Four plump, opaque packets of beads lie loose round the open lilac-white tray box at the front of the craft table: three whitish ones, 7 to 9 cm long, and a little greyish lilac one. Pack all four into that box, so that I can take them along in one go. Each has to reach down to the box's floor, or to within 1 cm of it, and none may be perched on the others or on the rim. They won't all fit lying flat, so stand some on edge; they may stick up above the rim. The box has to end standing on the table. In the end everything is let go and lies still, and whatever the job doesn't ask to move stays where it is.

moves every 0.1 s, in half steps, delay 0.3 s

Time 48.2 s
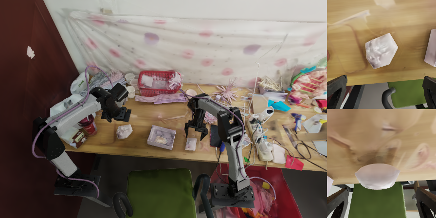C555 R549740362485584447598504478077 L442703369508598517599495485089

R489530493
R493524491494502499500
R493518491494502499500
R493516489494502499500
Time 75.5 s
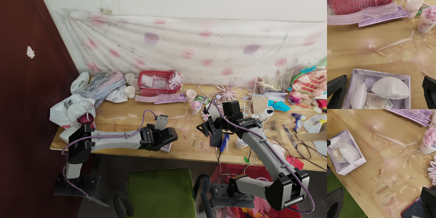C555 R552694366449576541572512569089 L499709362517560578598497481088

L500504500
L498504500
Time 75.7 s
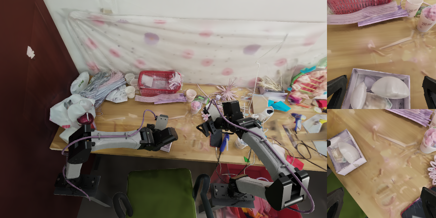C555 R552694366449576541572512569089 L499709362517561578598496481088

done
